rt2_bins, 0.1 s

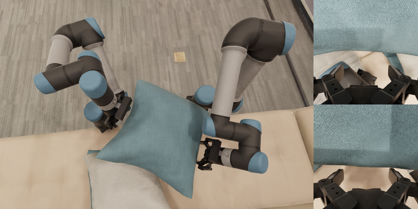R -302 -190 681, 24 57 -78, 86 -50 -9, 85. L -96 151 788, -16 -8 -98, -86 50 10, 85. Camera -294 10 1534, 30 -5 -95, -15 -99 0

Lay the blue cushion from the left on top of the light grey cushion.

0 126 129 128 128 128 130 0 124 130 129 128 128 130 0
